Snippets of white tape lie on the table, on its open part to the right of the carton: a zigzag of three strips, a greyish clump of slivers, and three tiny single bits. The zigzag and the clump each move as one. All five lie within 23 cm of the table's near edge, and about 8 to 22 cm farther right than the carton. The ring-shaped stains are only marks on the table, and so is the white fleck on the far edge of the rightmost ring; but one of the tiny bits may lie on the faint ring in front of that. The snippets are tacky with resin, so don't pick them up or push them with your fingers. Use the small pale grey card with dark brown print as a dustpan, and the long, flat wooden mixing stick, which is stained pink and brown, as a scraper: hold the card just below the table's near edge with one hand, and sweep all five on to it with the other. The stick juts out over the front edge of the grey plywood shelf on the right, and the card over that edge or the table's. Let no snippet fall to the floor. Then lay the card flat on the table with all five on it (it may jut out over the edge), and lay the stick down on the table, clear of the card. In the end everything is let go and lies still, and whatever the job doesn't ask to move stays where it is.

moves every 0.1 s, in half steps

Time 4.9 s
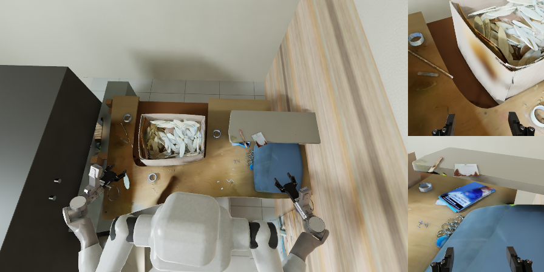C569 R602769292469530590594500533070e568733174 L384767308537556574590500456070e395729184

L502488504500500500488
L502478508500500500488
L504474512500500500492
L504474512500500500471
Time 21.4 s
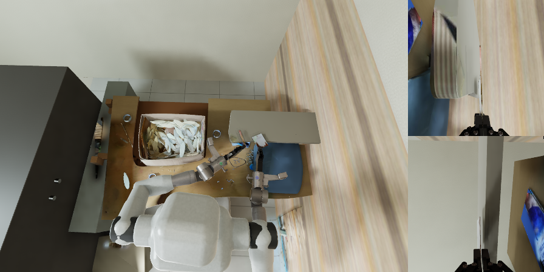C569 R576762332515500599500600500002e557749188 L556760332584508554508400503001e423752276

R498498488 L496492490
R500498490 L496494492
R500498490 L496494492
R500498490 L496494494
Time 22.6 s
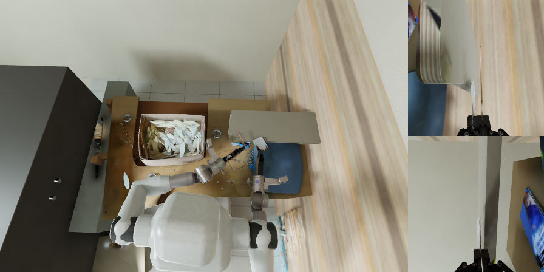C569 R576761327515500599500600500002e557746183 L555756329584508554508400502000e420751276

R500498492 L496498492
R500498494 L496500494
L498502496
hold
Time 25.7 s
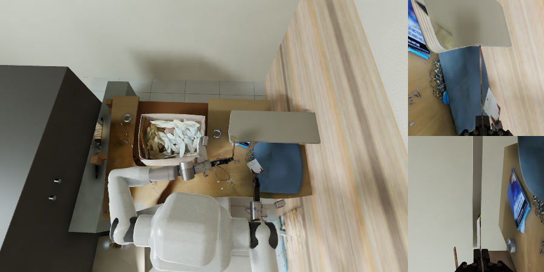C569 R566766296507499600500600501002e555721164 L537757314589537528544414475000e399734287

R488516472 L486498488506508510500
R492514484 L492496494502504506500
R492514484498496500499 L492502494502504506500
R488512478 L490504492504508508500
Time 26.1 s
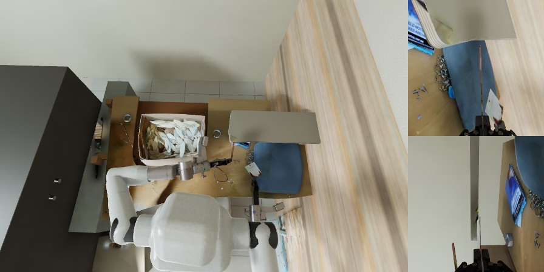C569 R564768292505499600499600501002e554719163 L535758312588541525547417471000e398732288

R488516472498496498499 L488506490506508510500
R488516472 L488506492506508510500
R488516474498496500499 L488506488504508508500
R486514474 L486506492504508508500
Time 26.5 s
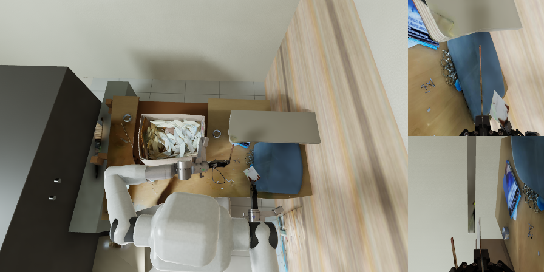C569 R562770287502499600500600501002e554716162 L533759310586546522551421466000e396730289

R490512482 L492504494504506506500
R492512482498496500499 L492506496504504506500
R490512478 L490510492504508508500
R488516474498496500499 L488512490504508510500
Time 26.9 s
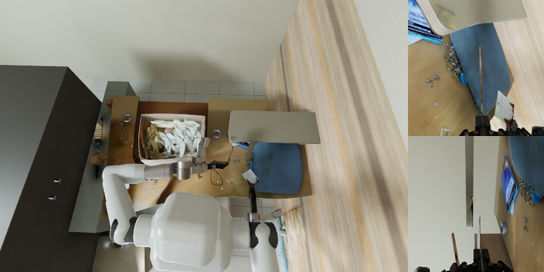C569 R560772283500499600500600501002e554714161 L531761308584550519553425461000e395728289

R486516472498496500499 L488512492506508510500
R486516472498496500499 L490512490506508510500
R486516472498496500499 L488512494504508510500
R490510484 L494506496502506506500
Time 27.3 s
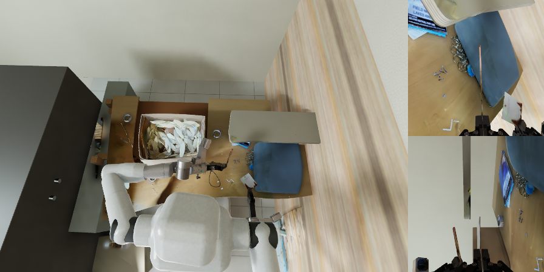C569 R558774278498500600500600500002e554712160 L529764306582555516556430456001e395726290

R490510484498496500499 L492506496504504506500
R488512478 L488512494504506508500
R488516472498496500499 L488512490504508510500
R486516472 L488512492506508510500
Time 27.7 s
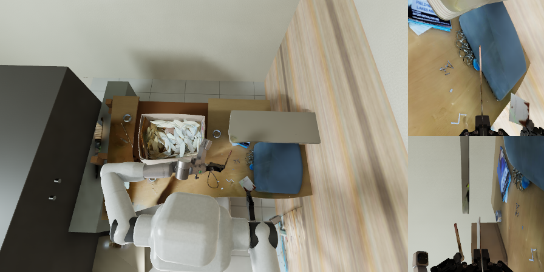C569 R556775274496499600500600501002e554710160 L526766305579560514558434452000e394724291

R486514472500496500499 L490512490506510508500
R486514472500496500499 L488512492504508510500
R492512482 L492506496502504506500
R492512484498496500499 L494506496504506506500
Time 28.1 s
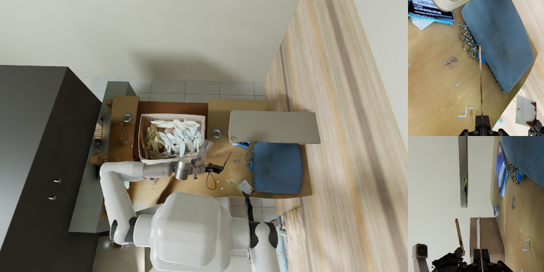C569 R554777270494499600500600501002e554710160 L524769303576564512559439447001e394723292

R488512478 L492510490504508508500
R486514472498496500499 L490512492506508510500
R486514472498496500499 L490512490506508510500
R486514474498496498499 L490512490504508508500
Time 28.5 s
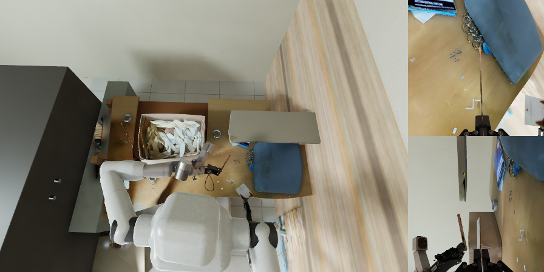C569 R551779265491499600500600501002e554709159 L522772302572568510560445442001e395722293

R486514474498496498499 L490512490504510508500
R492510482 L492506496504506506500
R490512482498496500499 L492506496504504506500
R486514480 L490510492504508508500
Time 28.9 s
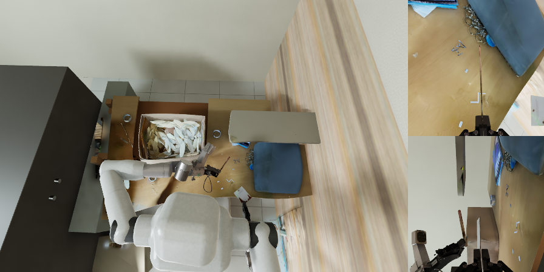C569 R549780261489499599500600501002e554708159 L520774300569572508560449438001e395721293

R484518476498496500499 L490512490504510510500
R484518476500494500499 L490512492506508510500
R486516476 L488514492506508510500
R486516480498496500499 L490512490504508510500
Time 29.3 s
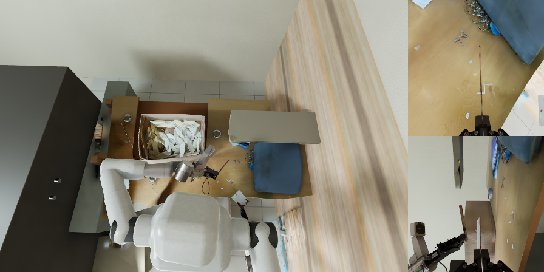C569 R547783257486499599500600501002e555709159 L518777298564576507560456433001e396719294

R484518482498496500499 L490510492504508510500
R482520484500494500499 L490512490506510508500
R482522486 L488514490506510510500
R482522486500494500499 L488514488504508510500
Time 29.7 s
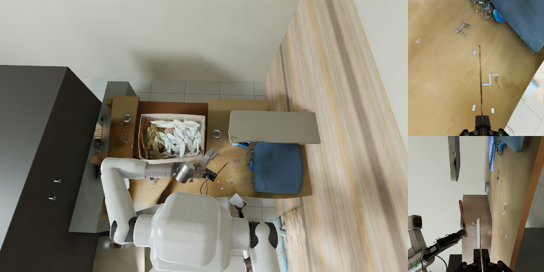C569 R543786253483499599500600501002e554711160 L515780296559580506558462428001e397718296

R480522486 L490510490504508510500
R482520488500494500499 L490510490504508510500
R482520490 L490510492504508508500
R482522490498494498499 L490512490504510508500
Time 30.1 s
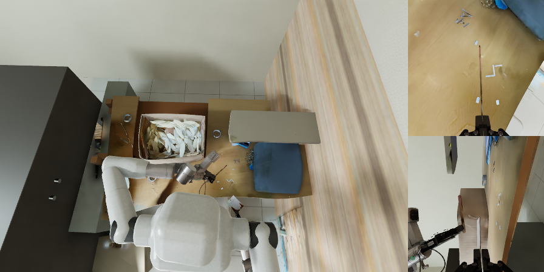C569 R540790251480500598500600500002e554714161 L513782294554584505557468424001e399717297

R480524490 L488514490506510510500
R480524490500494500499 L490512492506508510500
R480524490e510522510 L490512490504508510500
R480524492500494500499 L490512490504508510500
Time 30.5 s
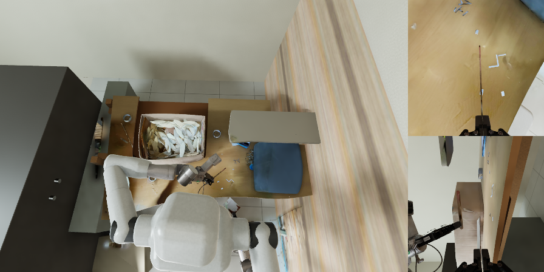C569 R536795249477500597500600500002e555717162 L510785292548588505554475420001e401717298

R480524492 L488516492504510510500
R482524494 L488518492504510510500
R482524494500496500499 L490518494506508510500
R482524496 L490518494506508508500
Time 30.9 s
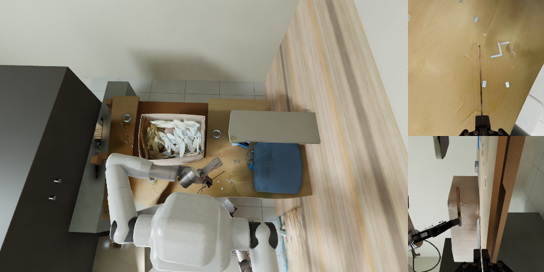C569 R533799247474500597500600500002e555721164 L508789290542591505550481416001e403717299

R484522496500496500499 L490516494504508508500
R484520496 L490516494504506508500
R490512498 L496508498
R492510500 L496510498502504504500
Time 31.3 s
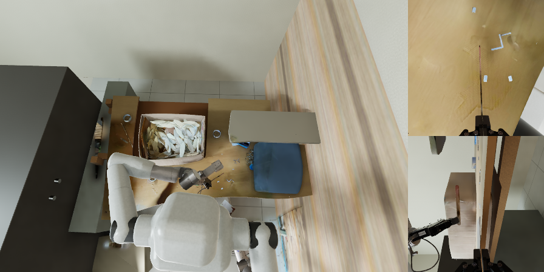C569 R530802247473500596500600500002e554724165 L506791289539592505548485414001e405717300

R492512498e510510506 L496512498502504506500
R490512498e510512508 L494514498502504506500
R490512500 L496514498502504504500
R494510500 L496512500502504504500
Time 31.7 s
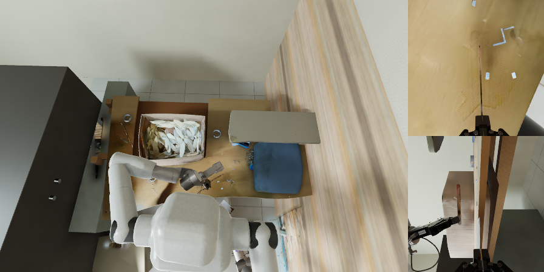C569 R529804247473500596500600500002e555726166 L505794289536593506546488412001e406717300

R496510500 L496512496502504504500
R494510500 L496510496
R494508500500498500499 L496510498500502504500
R494508500 L496510498502502504500
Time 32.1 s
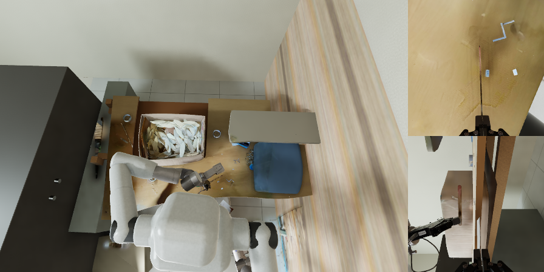C569 R528805247473500596500600500002e554727167 L505796288534594506545490411001e407717300

R494508498 L496510498502502504500
R492508498 L498508496500504504500
R492508500 L498508498
R494508500 L496510498502502504500
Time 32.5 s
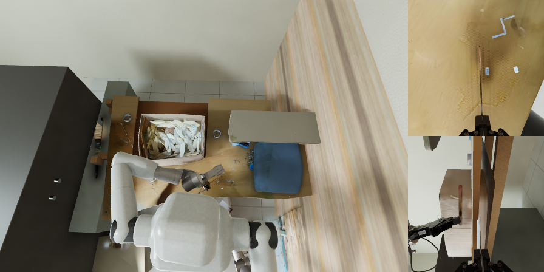C569 R527807247472500596500600500002e554728167 L504798288531595507543492410001e408718301

R496508500e510506506 L496510500
R494508500e510506506 L498510496502502504500
R494508500 L496510498
R496506500 L498508498500504502500
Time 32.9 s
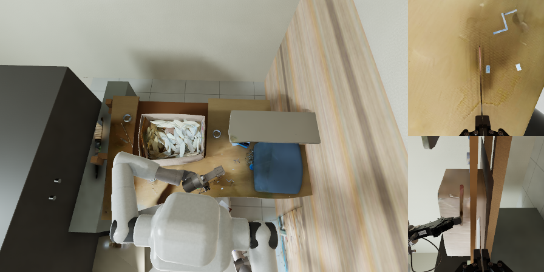C569 R527808247472500596500600500002e555729168 L503799287530595507542494409001e409718301

L498504500
hold
hold
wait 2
R500500506496500500499 L500506502
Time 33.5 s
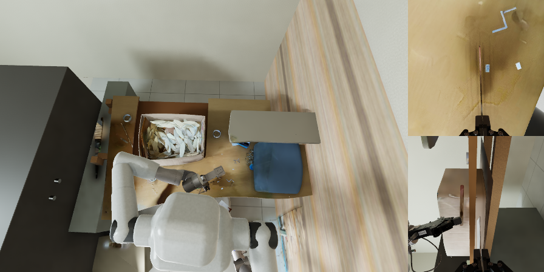C569 R526808247472500596500600500002e555729168 L503800287529595507541494409001e409718301

R502498514490500500499 L502514502
R502494522486498500499 L500518500500498498500
R502492526486498500499 L500520498
R504492522488500500499 L498518498
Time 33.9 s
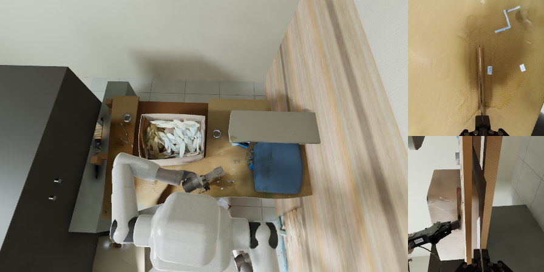C569 R526808251472510595500599490002e557725166 L503803288530595508542494409001e409720300

R504492522490500502499 L500510496
R502492524490500502499 L504506492
R502492518 L504504494
R502492516496500500499 L504504486
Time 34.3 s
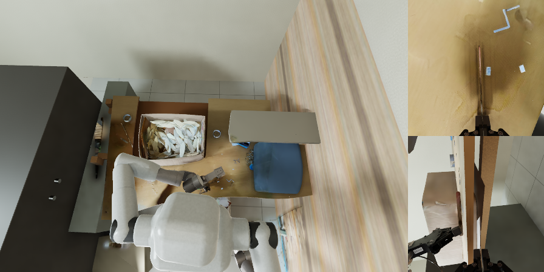C569 R527807256472515595499599484002e559722165 L504804287530595508542494409000e410721300

R504496520492500500499 L508502480498502500500
R504494520 L508502474
R502494512498500500499 L508502476
R502498508 L508502478498504500500
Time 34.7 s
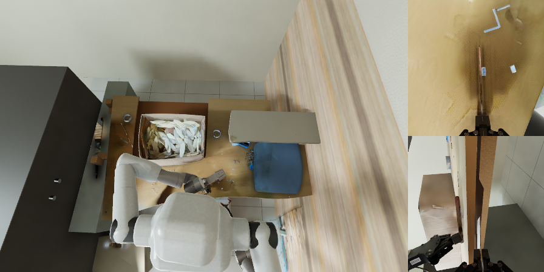C569 R527807259472518594499598481002e559721165 L505804284530595507541494409001e412722300

R502498506498500500499 L508502478
R502498506 L506500480
R500498504 L504500484
L504500484498506500500
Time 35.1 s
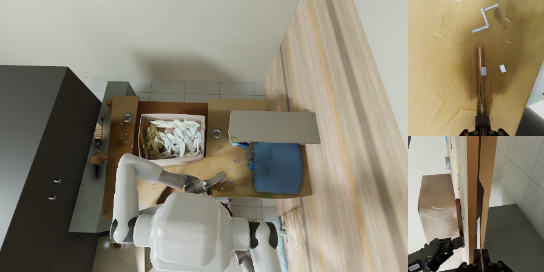C569 R527807260472519594499598480002e560721165 L506804281530595506539494408000e413723300

L504500486500510500500
L504500486500510500500
L504500488498508500500
L504500488498506500500
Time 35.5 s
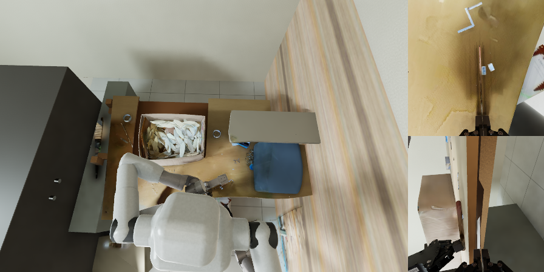C569 R527807260472519594499598480002e560721165 L507804278531595504533493406000e414722300

L504500492500506500500
L504500494
L502500492500512500500
L502500492500518500500
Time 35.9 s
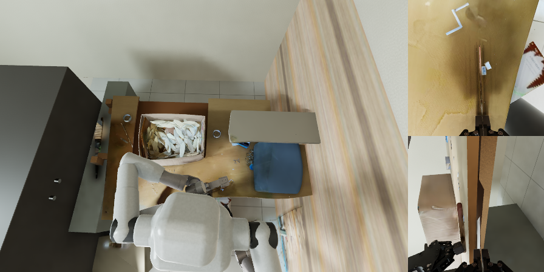C569 R527807260472519594499598480002e560721165 L508804276531595501526493404001e415721301

L502500494500520502500
L502500494502518502500
L502500496502526500500
L502502494500534500500
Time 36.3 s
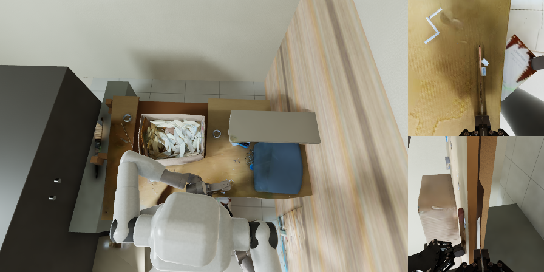C569 R527807260472519594499598480002e560721165 L509804274531595496508493401001e417718303

L498502500500526502500
L498500498500516502500e518462516
L498500500502508502500e514472512
L498502504
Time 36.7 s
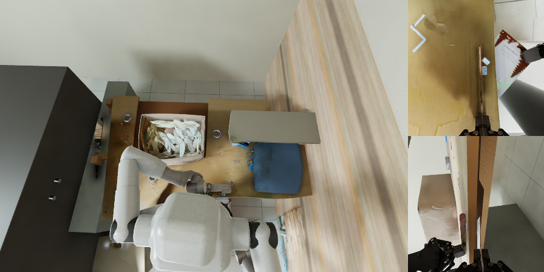C569 R527807260472519594499598480002e560721165 L508804274529595493498493400001e419713305

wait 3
L498502500
L498500498
L498500492
L498500486498500504500e518488506
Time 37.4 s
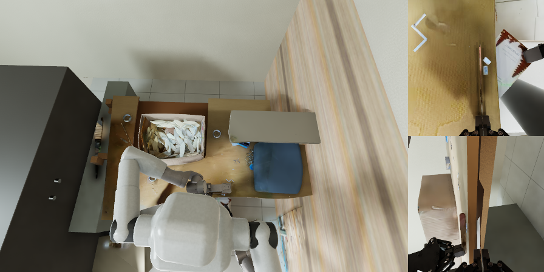C569 R527807260472519594499598480002e560721165 L508804273528596493498493400000e420713305

L500500476e522488506
L500500476
L498500474
L498500468498502502500
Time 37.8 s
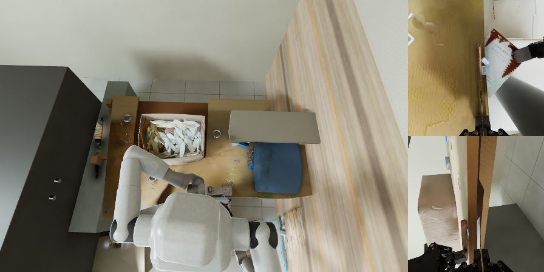C569 R527807260472519594499598480002e560721165 L508804270527596494498494400000e423712305

L500500468
L500498468
L500490480
L504480492
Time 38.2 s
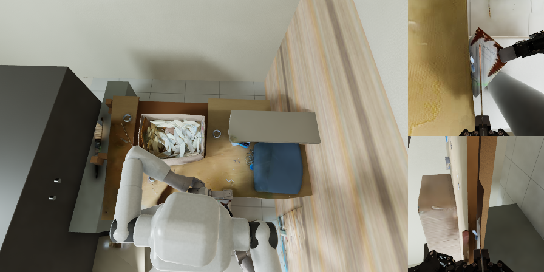C569 R527807260472519594499598480002e560721165 L508803266526596492497493400000e424713305

L510480510
L514484522
L514488526502498500500e510476508
L514488530e512474508
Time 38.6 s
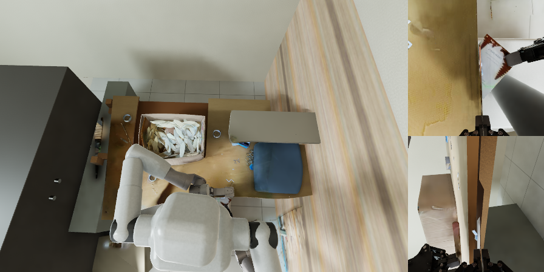C569 R527807260472519594499598480002e560721165 L510801269526596493498493400001e425710306

L514488528
L510492520
L510496520
L512498522
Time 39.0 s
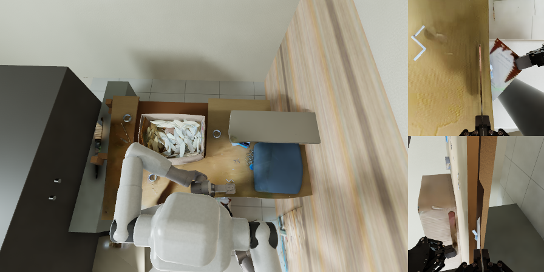C569 R527807260472519594499598480002e560721165 L511800273526596493498493400001e426708307

L514498528
L514498530e514480504
L514498530e514476506
L514498532
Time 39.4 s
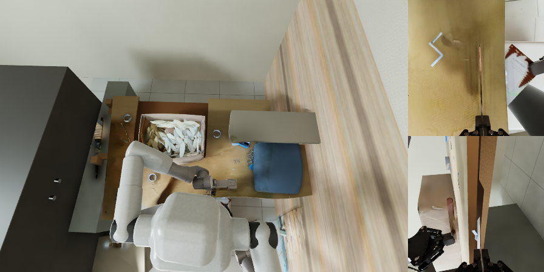C569 R527807260472519594499598480002e560721165 L514800279526596493498493400000e428705308

L514500530502500500500
L510498520
L510498520
L512498524
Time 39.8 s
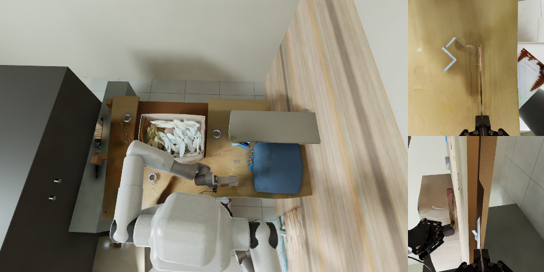C569 R527807260472519594499598480002e560721165 L516800283525596493498494400001e429703308

L514498528
L514498526
L512498522502500500500e514486502
L510498522e514486502
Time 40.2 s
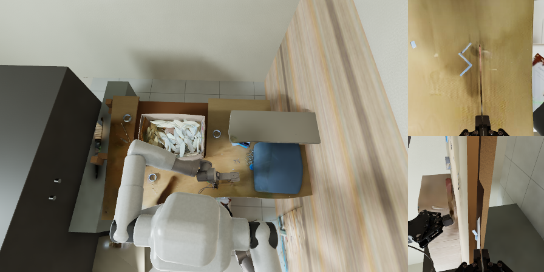C569 R527807260472519594499598480002e560721165 L518800288525597494498494400001e431702308

L510498518
L508500518
L508500514
L508500514
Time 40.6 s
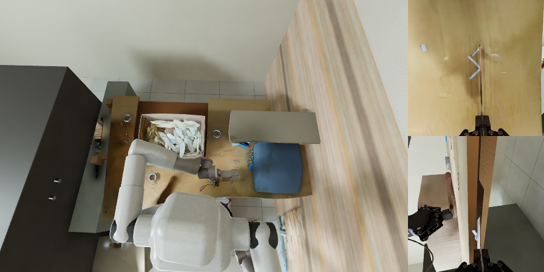C569 R527807260472519594499598480002e560721165 L519800291525597494498494400001e432701308

L506498512
L506498510
L506498510
L506498508
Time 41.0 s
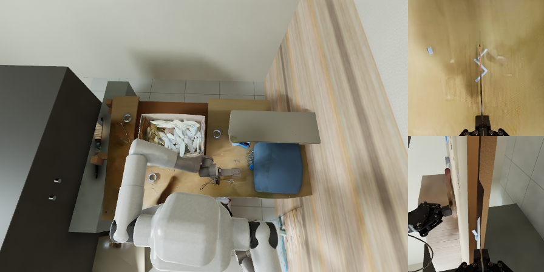C569 R527807260472519594499598480002e560721165 L520800293525597494498494400001e433700308

L506500510
L506500508
L504498510
L504498508
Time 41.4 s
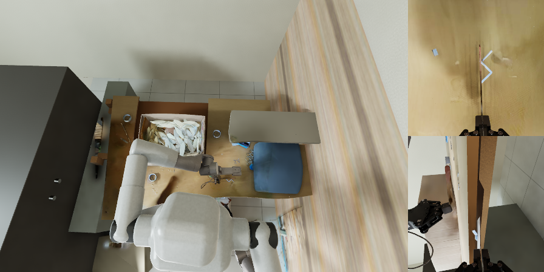C569 R527807260472519594499598480002e560721165 L521801295525597494498494400001e433700308

L506498510502500500500
L506500508
L506500508
L504498510
